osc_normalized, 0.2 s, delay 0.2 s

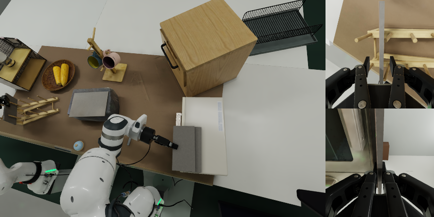R 314 -522 214, -19 -98 -1, 1 -2 100, 9. L 359 597 171, -14 24 -96, 48 -84 -28, 42. Camera 255 -583 921, 30 20 -93, 20 -97 -15

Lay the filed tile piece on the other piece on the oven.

[0.000, 0.000, -0.003, -0.004, 0.006, -0.002, 1.00, -0.002, -0.001, -0.001, 0.000, 0.000, 0.000, 0.04]
